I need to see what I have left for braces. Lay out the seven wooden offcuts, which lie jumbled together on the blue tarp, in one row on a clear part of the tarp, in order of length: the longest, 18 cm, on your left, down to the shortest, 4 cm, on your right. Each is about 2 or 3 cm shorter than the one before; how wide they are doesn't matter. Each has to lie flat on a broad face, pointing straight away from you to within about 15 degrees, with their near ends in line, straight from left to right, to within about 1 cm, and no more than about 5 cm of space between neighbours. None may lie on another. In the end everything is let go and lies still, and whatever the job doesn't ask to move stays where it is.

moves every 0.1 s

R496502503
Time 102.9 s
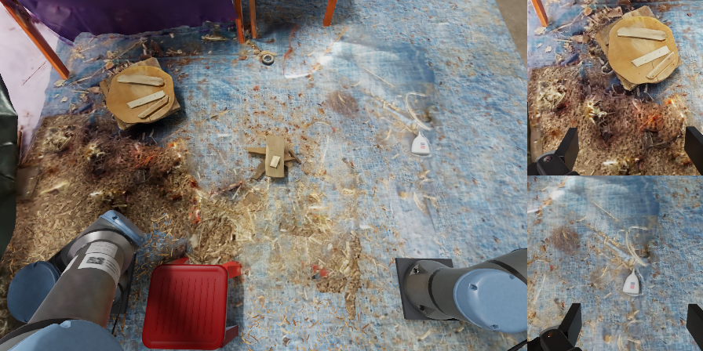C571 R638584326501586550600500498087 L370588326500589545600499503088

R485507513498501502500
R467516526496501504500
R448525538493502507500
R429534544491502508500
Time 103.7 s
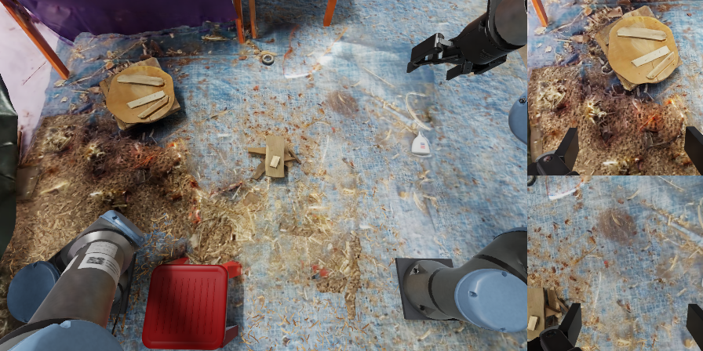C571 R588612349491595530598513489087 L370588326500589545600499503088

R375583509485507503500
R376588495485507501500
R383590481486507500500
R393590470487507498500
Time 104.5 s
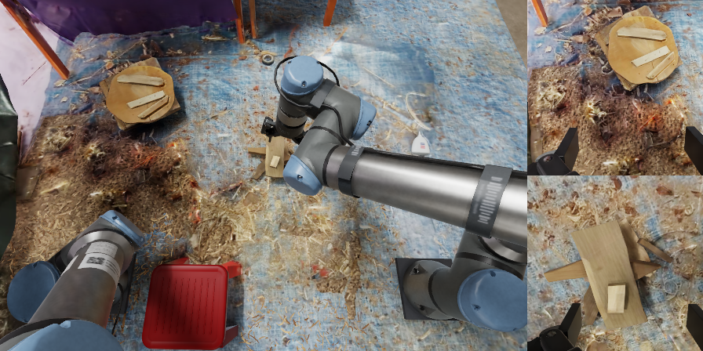C571 R517671332497600502595503469087 L370588326500589545600499503088

R474530480497502498500
R488513491
R496503498
hold
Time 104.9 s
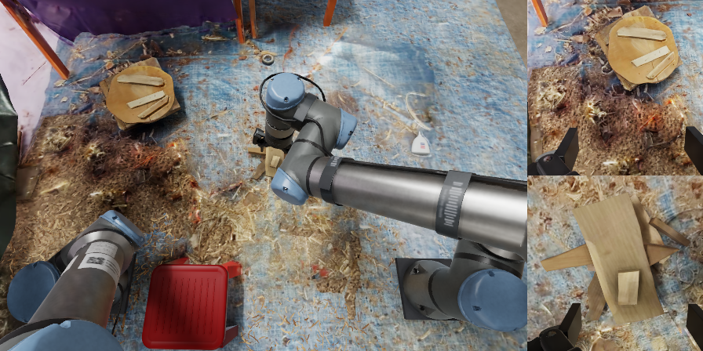C571 R513677329499600500595501467087 L370588326500589545600499503088

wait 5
R500512500
R499533501500501499500
R500542500
R501528500
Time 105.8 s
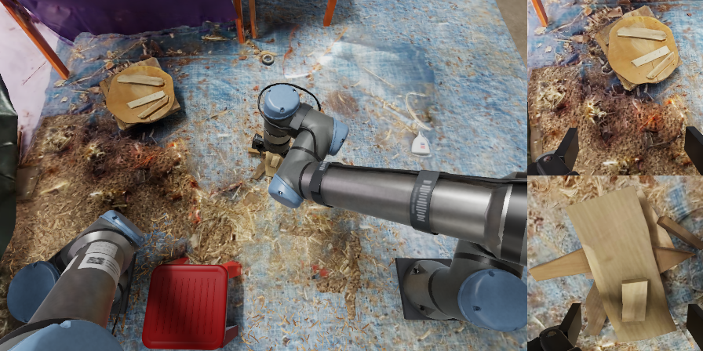C571 R512687329499600500594501467087 L370588326500589545600499503088

R502509499
hold
hold
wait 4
R500500500501500500460
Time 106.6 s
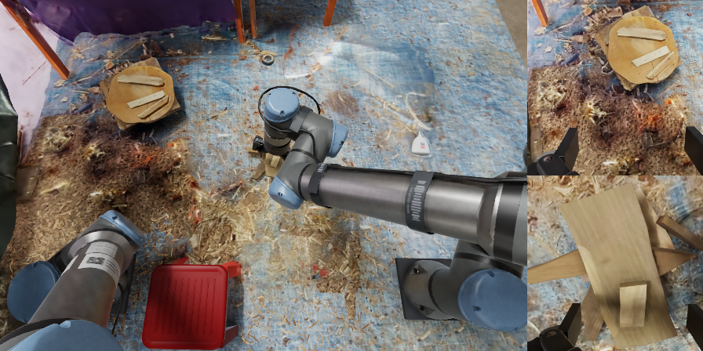C571 R512688329500600500594501467087 L370588326500589545600499503088

R500500500501500500460
R500499500500500500460
R500499500500500500471
R500500501500500500487
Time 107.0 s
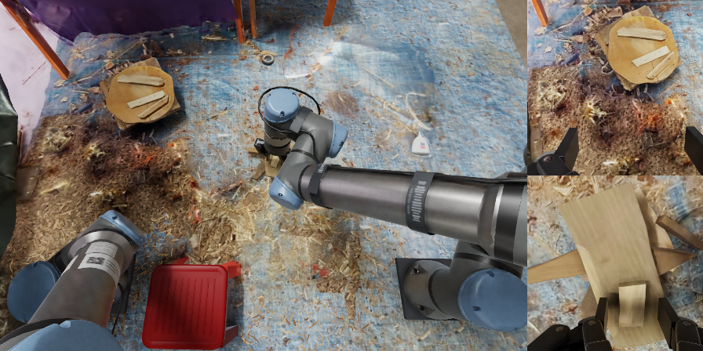C571 R512688329500600501594501467043 L370588326500589545600499503088

hold
R500504500
R500507500
R500507500
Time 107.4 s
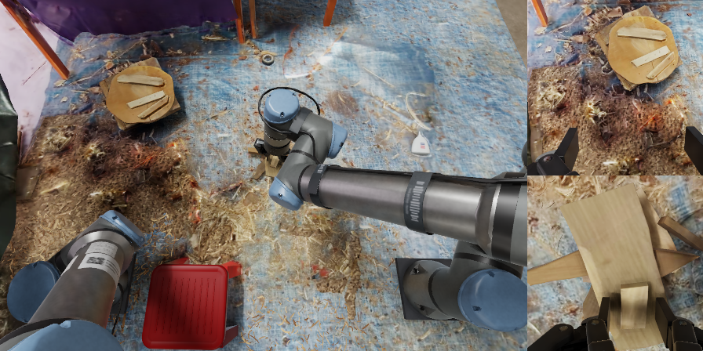C571 R512688329499600501594501467041 L370588326500589545600499503088

R501506500
R501505499
R501504499500500499460
R501503500500500499460
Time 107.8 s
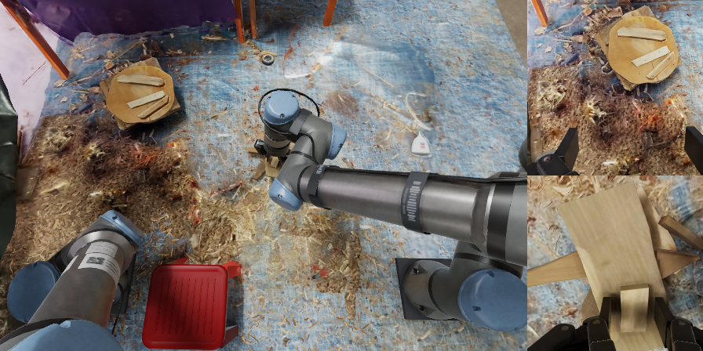C571 R512690329500600501594501467031 L370588326500589545600499503088

R500502500500500499460
R500502500500500500476
R500502500500500500477
R500501500500500500477
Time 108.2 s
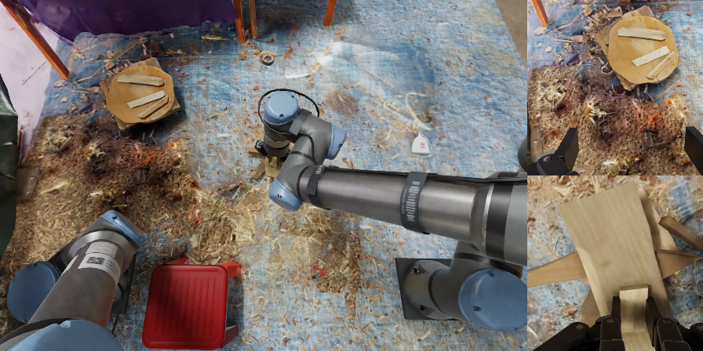C571 R512690329500600501594501467023 L370588326500589545600499503088

R501499500499500500477
R501497500
R500491500
R499485500
